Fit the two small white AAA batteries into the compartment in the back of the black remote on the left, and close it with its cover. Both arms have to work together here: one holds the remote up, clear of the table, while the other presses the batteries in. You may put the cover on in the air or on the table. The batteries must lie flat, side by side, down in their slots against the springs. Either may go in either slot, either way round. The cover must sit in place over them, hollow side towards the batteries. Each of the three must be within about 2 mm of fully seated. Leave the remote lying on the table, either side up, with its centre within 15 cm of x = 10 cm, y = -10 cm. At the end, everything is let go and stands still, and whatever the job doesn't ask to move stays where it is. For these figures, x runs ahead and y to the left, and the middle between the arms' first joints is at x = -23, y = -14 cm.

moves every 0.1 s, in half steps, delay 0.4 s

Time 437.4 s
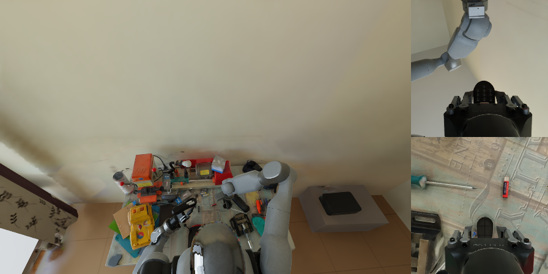C548 R530818363500600499457501591037e580671346 L476734338564435541447501585045e405765222

R502502501500498500468
hold
hold
hold
R502486501500498500490 L500504500490508500490
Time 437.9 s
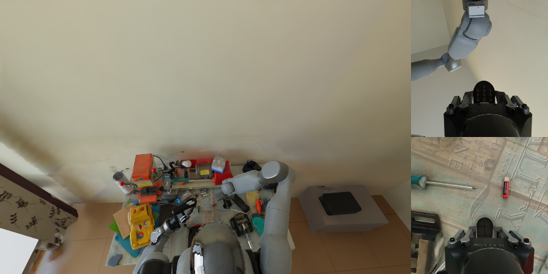C548 R530818363499600499457501590033e579670346 L476734338564435541447501585045e404765222

R502470501500494500490 L500508503479514501490
R494456501503470500490 L503514500463522504490e483474473
R490450497503446500490 L501516498453528503490e472462471
R485468490501430498490 L500512497452530502490
R484490492501424498490e493494499 L504514498451532503490
R481502485501420498490e503512505 L504518498448530504490
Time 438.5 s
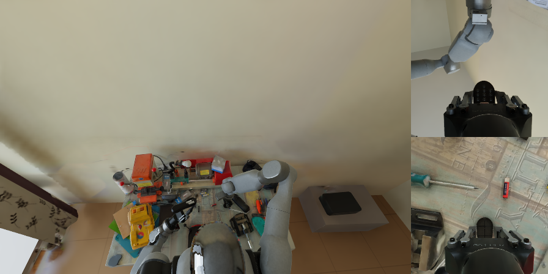C548 R529814363499600499449500586033e579667345 L475737339569442544455514588045e399761221

R474502481499422502490 L503520497448530504490
R472500480500422500490 L504522495448528504490
R474500484501420498490e498510506 L504524498448524504490
R476500482501420498490e512522507 L504526498445520504490
R468502479499422502490 L503526497442518504490
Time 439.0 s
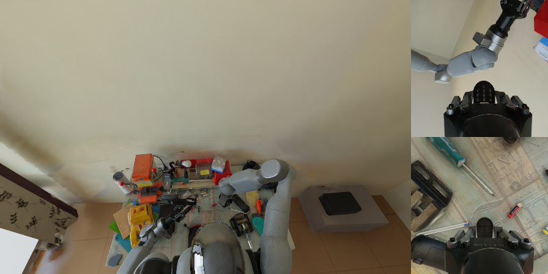C548 R525810361500600500406500534033e575663344 L475741340581465547477555580045e386747220

R467502478499422502490 L504528495442516504490
R467502480500420500490e505524509 L504530495444514505490
R467500480503420500490e517534511 L504532495444512505490
R462502477502424501490 L503532497444510505490e456416557
R463502472500422500490 L503536497441506506490e456408562
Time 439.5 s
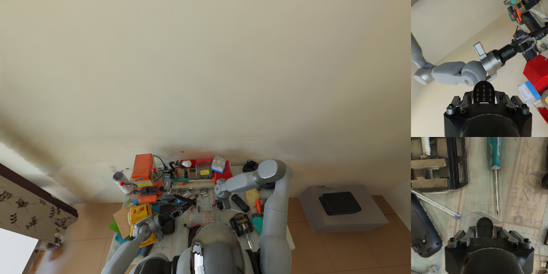C548 R518810358500600501408501462033e573665346 L474749341589491544487588545045e373730227

R465500476501420498490e481510508 L504540495440504507490
R465502476501422498490e476506507 L505540494442500507490
R462502474501422498490 L503540497444498508490
R466510475500422497490 L503540497442494507490
R468518476500424497490 L501542498443492510490
